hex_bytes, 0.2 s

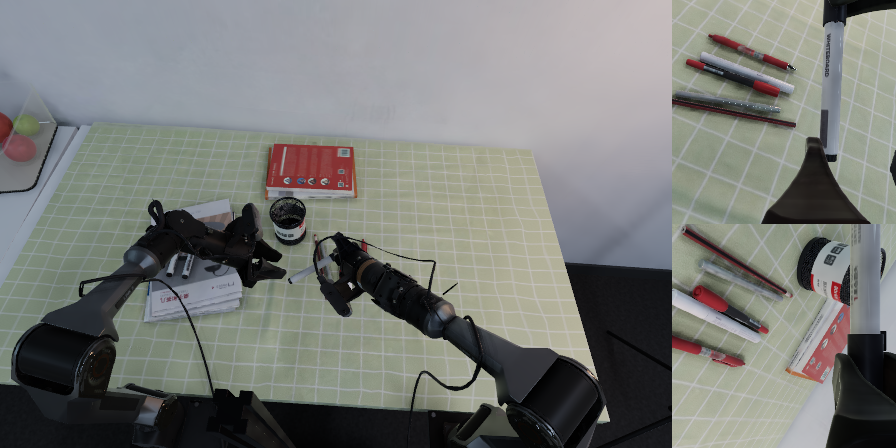R 23 728 406, -35 65 67, -53 -73 43, 17. L -107 724 380, 77 63 5, 25 -24 -94, 39. Camera 910, 1 83 55, 100 -2 0

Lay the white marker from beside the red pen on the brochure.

7F88047FD7FF80180DFFF800800800808801804991
